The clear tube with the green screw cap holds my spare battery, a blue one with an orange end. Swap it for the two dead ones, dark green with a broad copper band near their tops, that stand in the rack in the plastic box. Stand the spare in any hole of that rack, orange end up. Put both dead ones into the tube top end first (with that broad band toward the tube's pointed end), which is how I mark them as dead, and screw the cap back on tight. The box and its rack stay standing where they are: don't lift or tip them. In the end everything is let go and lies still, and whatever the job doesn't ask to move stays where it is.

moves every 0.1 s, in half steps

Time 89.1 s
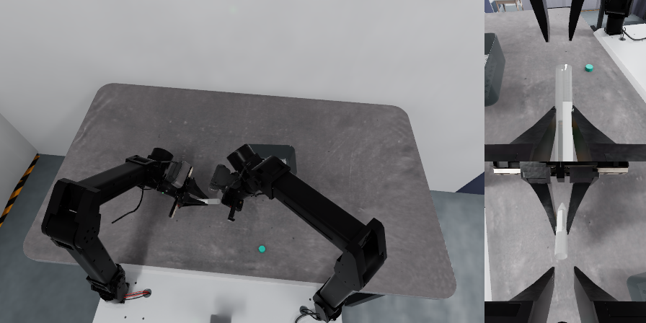C557 R492694345453587513526500597021 L478706346588542477474501403016

R552524556500492494500
R535518535500492496500
R533514536502490498500
R537516543500488498500
R548522554500490498500
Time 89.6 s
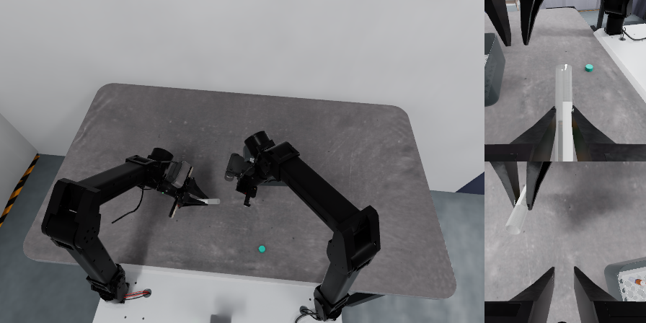C557 R501698355454588511522500597021 L478706346588542477474501403016

R535516533500492498500
R533514534500490498500
R537516543500490498500
R550524552500490496500
R535516531500492498500
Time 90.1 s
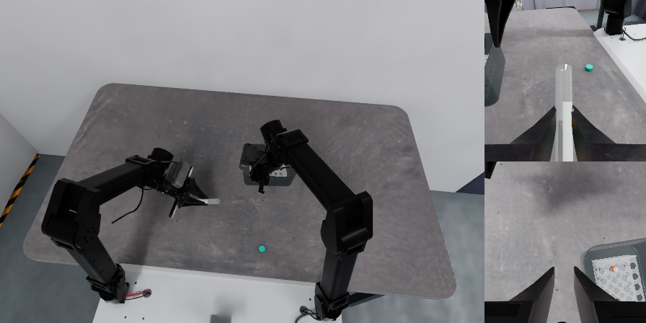C557 R511703368456589508518499598021 L478706346588541477474501403016

R533512532500490498500
R537512541500490498500
R552520552498490496500
R536516529498492498500
R534512527498490498500
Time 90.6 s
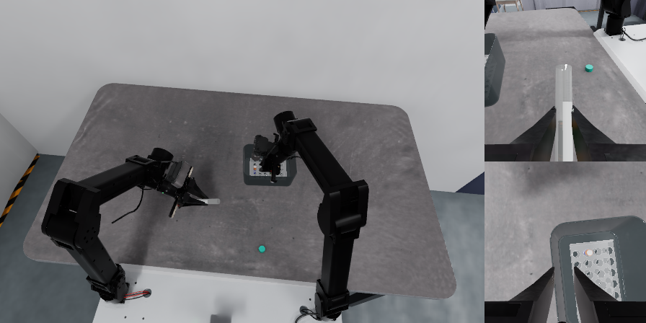C557 R520706378457590507513499599021 L478705346588541477474501403016

R539510537498490500500
R550516544498492498500
R540514527496494498500
R519524513496494498500
R510532503
